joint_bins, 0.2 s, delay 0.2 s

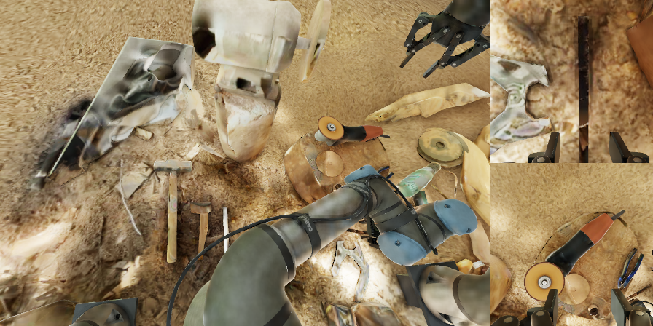R joints -60 -97 -77 -96 92 70, 530 -331 477, 0 0 -100, -64 -77 0, 52. L joints -158 -154 -45 -74 91 -145, 200 -336 70, 3 7 -100, 97 -22 1, 48. Camera 166 129 796, 41 -8 -91, -9 -99 5

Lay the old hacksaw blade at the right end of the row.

128 128 128 128 128 128 149 127 121 136 128 128 127 140
